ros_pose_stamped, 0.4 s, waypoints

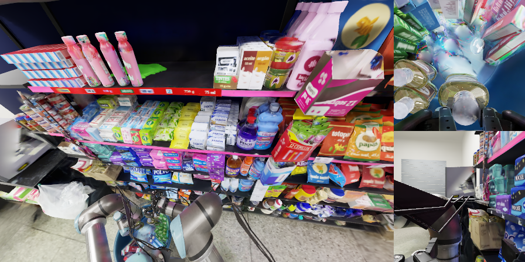R 291 433 897, 14 99 0, 99 -14 0, 87. L 225 774 255, 0 0 -100, -62 79 0, 34. Camera 80 -16 1773, 69 16 -70, 15 -99 -8
right_pose: {position: {x: 0.2906, y: 0.4326, z: 0.8974}, orientation: {x: -0.535, y: -0.464, z: -0.533, w: 0.463}}
right_gripper: {position: 0.0871}
left_pose: {position: {x: 0.2245, y: 0.7743, z: 0.2551}, orientation: {x: 0.327, y: -0.945, z: 0.001, w: 0.002}}
left_gripper: {position: 0.0344}

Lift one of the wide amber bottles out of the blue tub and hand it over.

right_pose: {position: {x: 0.2906, y: 0.4326, z: 0.8975}, orientation: {x: -0.536, y: -0.464, z: -0.532, w: 0.463}}
right_gripper: {position: 0.0876}
left_pose: {position: {x: 0.2251, y: 0.7752, z: 0.3078}, orientation: {x: 0.327, y: -0.945, z: 0.000, w: 0.000}}
left_gripper: {position: 0.0001}
